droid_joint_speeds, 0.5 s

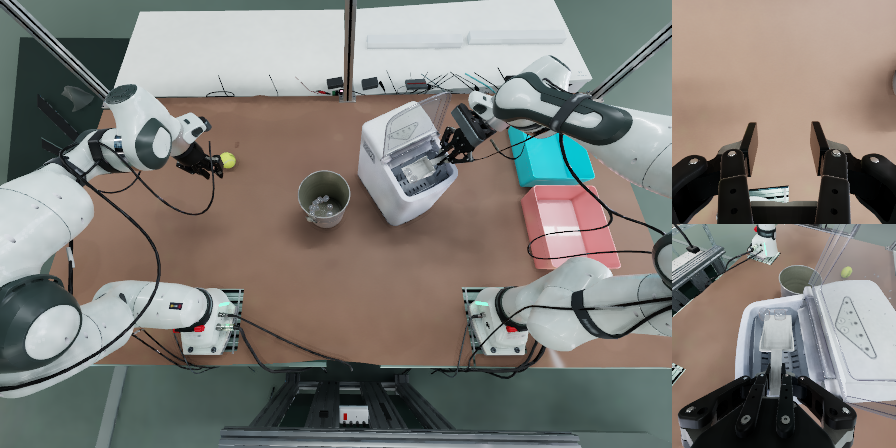R joints 47 -7 -33 -128 30 116 -113, 451 -288 288, -17 50 -85, 93 38 3, 19. L joints -4 -21 -1 -144 -9 122 0, 413 457 273, 0 -12 -99, -1 -99 12, 45. Camera -31 43 1066, 32 1 -95, 0 -100 -1

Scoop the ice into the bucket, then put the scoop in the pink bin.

[0.02, 0.00, 0.02, 0.11, 0.01, -0.21, 0.14, 1.00, 0.00, 0.00, 0.00, 0.00, 0.00, 0.00, 0.00, 0.50]
